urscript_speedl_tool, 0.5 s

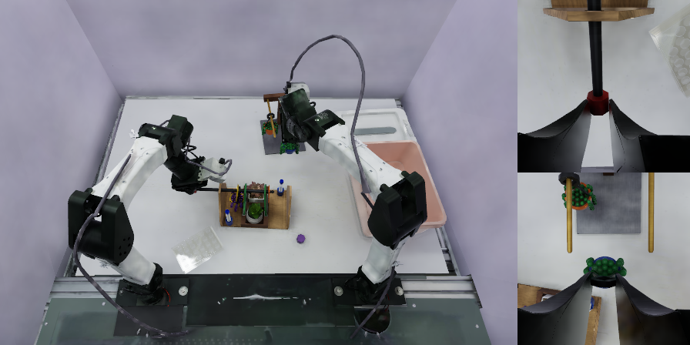R 99 750 589, -7 70 71, 99 0 10, 26. L -196 822 444, 35 94 -2, -4 0 -100, 22. Camera 948, 0 86 52, 100 0 0

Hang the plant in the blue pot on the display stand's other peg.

speedl(in_tool([-0.008, 0.079, 0.006, 0.00, 0.03, 0.02]), a=5) # right
rq_move(255) # right
speedl(in_tool([0.000, 0.000, 0.000, 0.00, 0.00, 0.00]), a=5) # left
rq_move(255) # left
